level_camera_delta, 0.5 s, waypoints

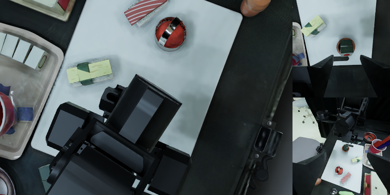R 12 372 147, -6 64 -77, -100 1 8, 86. L -35 586 -44, 5 99 11, 92 0 -40, 56. Camera 710, 0 100 4, 100 0 0

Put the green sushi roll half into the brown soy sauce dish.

R500500500 L488477482510500496501
